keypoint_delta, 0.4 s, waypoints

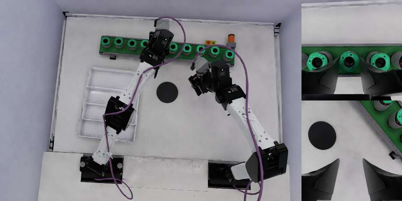R 210 947 234, -42 77 48, 75 0 66, 56. L 40 983 425, 8 67 73, 99 0 -11, 44. Camera 1064, 0 99 15, 100 0 0

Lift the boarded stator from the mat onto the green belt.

R500500500 L500505500452502503539501494
